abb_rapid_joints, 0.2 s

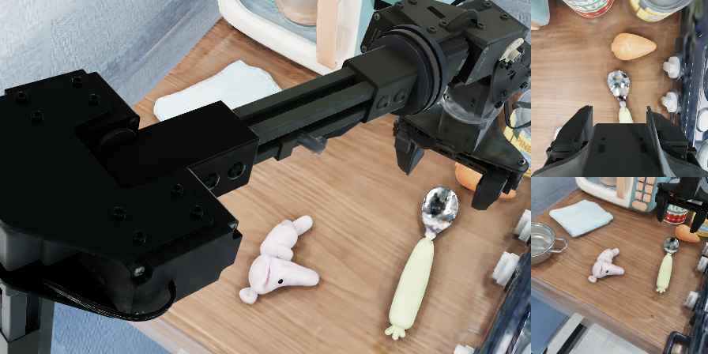R joints -12 19 -2 2 68 -17, 373 -72 90, 8 -1 -100, 8 -100 2, 52. Camera 31 -164 574, 43 35 -83, 62 -78 0
MoveAbsJ [-11.9,18.6,-2.0,2.1,68.4,-17.2], vmax, fine, tool0;
g_MoveTo 51.8;

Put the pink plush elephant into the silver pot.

MoveAbsJ [-10.8,16.6,1.2,2.2,67.5,-18.5], vmax, fine, tool0;
